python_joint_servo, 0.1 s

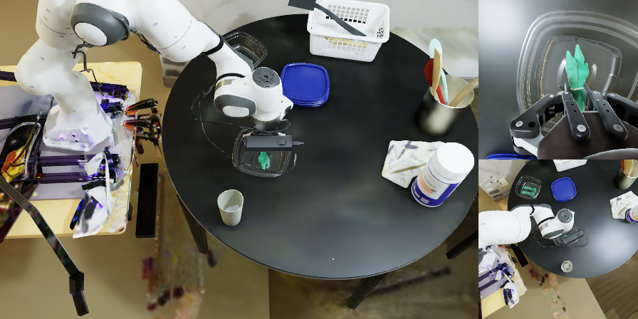R joints -26 29 12 -121 -10 151 -93, 568 -136 38, 1 -1 -100, -100 4 -1, 23. Camera 464 -888 1241, 2 51 -86, 100 -4 -1
arm.servo_j([-0.452, 0.513, 0.215, -2.107, -0.180, 2.629, -1.632])
arm.gripper.move(0.023)

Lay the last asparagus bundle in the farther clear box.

arm.servo_j([-0.386, 0.347, 0.232, -2.170, -0.105, 2.517, -1.353])
arm.gripper.move(0.000)
